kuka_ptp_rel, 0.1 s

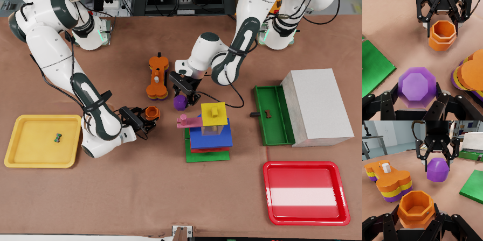R joints 9 54 12 -86 44 99 -140, 464 -144 46, -64 62 -45, 70 72 0, 71. L joints -53 29 5 -122 47 180 -51, 408 -3 65, 33 -34 -88, -70 -71 1, 71. Camera 874 25 1039, -35 -3 -93, -1 100 -2

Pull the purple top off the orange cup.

R: PTP_REL {A1 0.04, A2 -0.03, A3 -0.09, A4 -0.03, A5 0.05, A6 -0.03, A7 -0.05}
R: GRIP(31.0)
L: PTP_REL {A1 -0.61, A2 0.60, A3 0.70, A4 0.14, A5 -0.16, A6 0.53, A7 -0.11}
L: GRIP(30.6)
